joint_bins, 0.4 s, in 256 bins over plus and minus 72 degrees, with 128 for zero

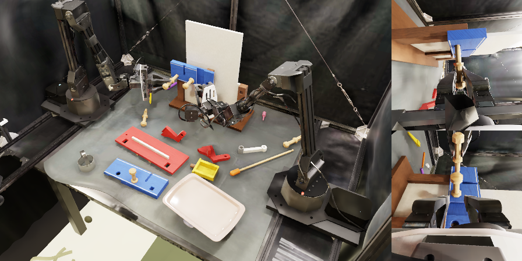R joints -15 20 39 19 -59 -102, 189 25 160, 50 87 -2, -2 4 100, 23. L joints 18 2 73 -17 -76 -84, 170 143 158, 57 -82 -1, -1 -1 100, 12. Camera -682 -461 855, 64 36 -68, 49 -87 0

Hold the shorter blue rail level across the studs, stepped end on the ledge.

128 128 128 128 128 128 104 134 129 127 134 129 127 0
